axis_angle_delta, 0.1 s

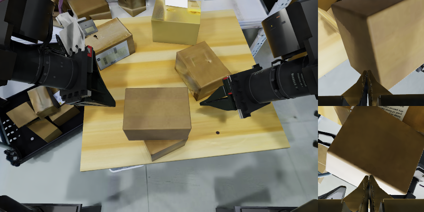R 246 -103 183, 25 47 -85, -85 -31 -42, 0. L 246 107 187, 26 -60 -75, -15 -80 58, 0. Camera 57 -1 548, 44 1 -90, 1 -100 0

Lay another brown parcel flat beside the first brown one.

right position: -0.2 -0.4 0.4; rotation: -0.31 -0.81 -0.50 1.9
left position: -0.3 0.5 0.4; rotation: 0.60 -0.79 0.14 2.2
